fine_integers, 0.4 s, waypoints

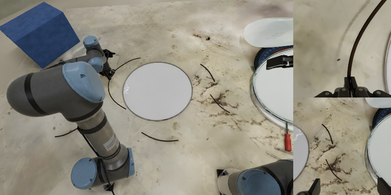R 374 -398 431, 49 -2 -87, -2 -100 1, 88. L 594 390 78, 0 0 -100, -13 -99 0, 7. Camera -7 3 873, 49 12 -86, 7 -99 -10
37363,-39819,43058,30266,-347,7899,8760,59432,38973,7791,31347,-2021,39,699

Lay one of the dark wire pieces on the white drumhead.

37363,-39818,43061,30266,-348,7900,8760,62657,27826,3356,31006,-4913,-60,0
